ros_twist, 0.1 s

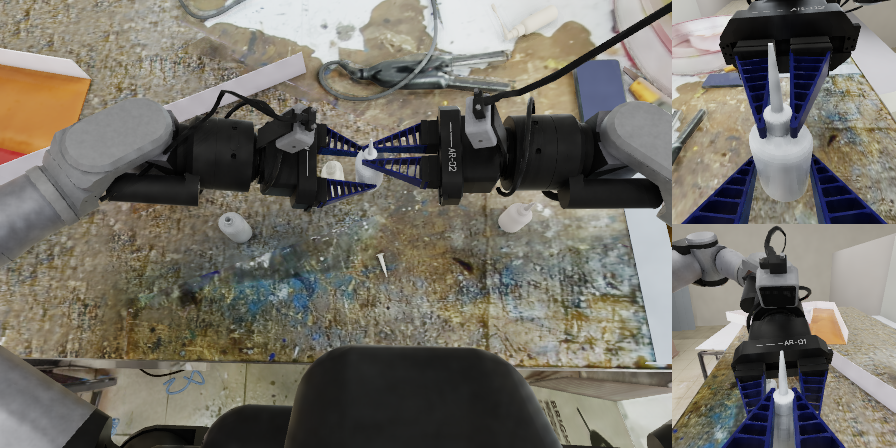R 379 0 231, 2 100 0, 100 -2 -1, 16. L 379 1 183, 3 -95 -31, -100 -2 -3, 43. Camera 150 4 725, 27 7 -96, 2 -100 -7

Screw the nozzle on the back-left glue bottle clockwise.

right_twist: {linear: {x: 0.000, y: 0.000, z: 0.000}, angular: {x: 0.00, y: 0.00, z: -0.06}}
right_gripper: {position: 0.000}
left_twist: {linear: {x: 0.000, y: 0.000, z: 0.000}, angular: {x: 0.00, y: 0.00, z: 0.00}}
left_gripper: {position: 0.000}
